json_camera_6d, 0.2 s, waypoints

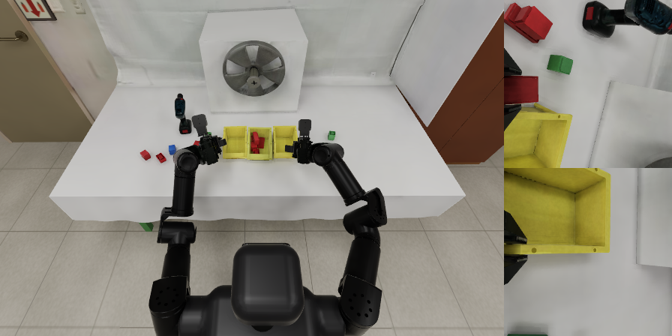R 219 -100 1171, 3 -20 98, 100 2 -2, 10. L -174 -123 1131, -6 -29 95, 96 -28 -2, 31. Camera 923, -1 -62 -78
{"right": {"position": [0.219, -0.100, 1.171], "rotation": [0.012, -0.980, -0.199, 1.000, 0.017, -0.024], "gripper": 0.010}, "left": {"position": [-0.174, -0.123, 1.131], "rotation": [-0.278, -0.913, -0.298, 0.959, -0.284, -0.022], "gripper": 0.031}}

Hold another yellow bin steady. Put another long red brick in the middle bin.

{"right": {"position": [0.220, -0.100, 1.171], "rotation": [0.011, -0.980, -0.198, 1.000, 0.016, -0.024], "gripper": 0.000}, "left": {"position": [-0.057, -0.135, 1.130], "rotation": [-0.273, -0.955, -0.115, 0.949, -0.248, -0.197], "gripper": 0.000}}
